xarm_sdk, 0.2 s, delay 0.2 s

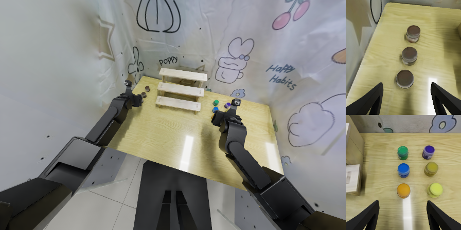R 468 -231 130, 74 -21 -64, -28 -96 0, 60. L 604 259 85, 77 -7 -64, -9 -100 0, 59. Base. Camera 218 26 573, 48 0 -88, 3 -100 1
right.set_servo_cartesian([467.8, -230.8, 130.0, -179.6, -50.1, -16.5])
right.set_gripper_position(506)
left.set_servo_cartesian([603.7, 259.5, 85.1, -179.6, -50.5, -5.5])
left.set_gripper_position(502)
base.move(0.0, 0.0, 0.0)

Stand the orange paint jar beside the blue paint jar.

finish()
